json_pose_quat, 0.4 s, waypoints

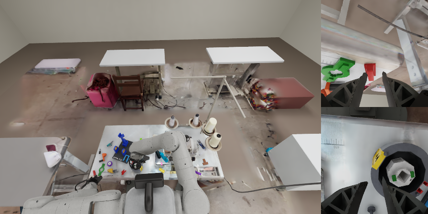R 311 107 93, 1 1 -100, 0 100 1, 26. L 246 501 28, 62 34 -71, -48 88 1, 27. Camera -71 -56 1216, 66 -2 -75, -5 -100 -2
{"right": {"position": [0.311, 0.107, 0.093], "rotation": [0.003, -0.002, 1.000, 0.004], "gripper": 0.026}, "left": {"position": [0.246, 0.501, 0.028], "rotation": [0.367, -0.226, 0.897, 0.096], "gripper": 0.027}}

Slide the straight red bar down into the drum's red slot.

{"left": {"position": [0.259, 0.505, 0.017], "rotation": [0.368, -0.223, 0.898, 0.094], "gripper": 0.000}}
